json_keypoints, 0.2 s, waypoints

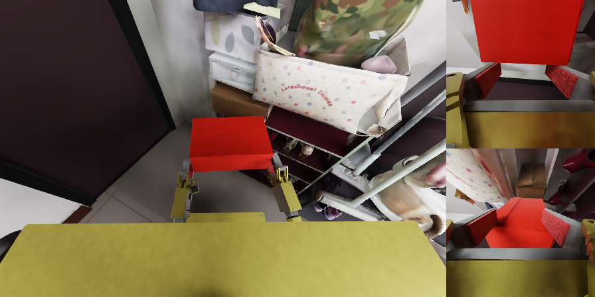R 366 -194 68, 96 21 18, 18 2 -98, 72. L 350 129 68, 98 -8 18, 18 -1 -98, 73. Base. Camera 63 -2 596, 56 0 -83, -1 -100 0
{"right": {"points": [250.9, -219.6, 47.2, 358.1, -195.0, 113.7, 374.3, -193.2, 22.8]}, "left": {"points": [232.7, 138.7, 46.5, 358.7, 128.4, 22.9, 341.8, 129.4, 113.9]}, "base": [0.0, 0.0, 0.000]}

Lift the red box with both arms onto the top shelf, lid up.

{"right": {"points": [248.9, -213.4, 47.2, 356.2, -188.7, 113.2, 372.0, -185.7, 23.1]}, "left": {"points": [231.7, 135.7, 46.3, 357.6, 124.1, 22.7, 340.9, 125.9, 113.6]}, "base": [0.0, 0.0, 0.008]}
